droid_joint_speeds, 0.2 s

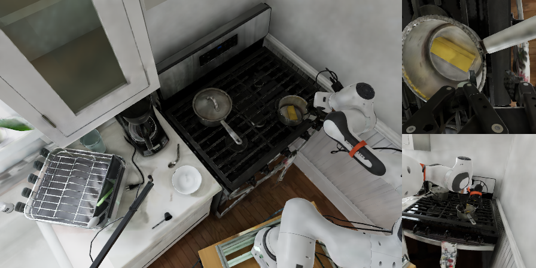R joints -127 67 92 -124 -65 118 -106, 428 -385 148, 29 5 -96, -94 -18 -29, 40. Camera 50 316 1198, 41 -16 -90, -37 -93 0

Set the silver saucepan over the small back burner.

[0.17, 0.02, -0.28, 0.02, -0.19, 0.20, 0.11, 0.55]
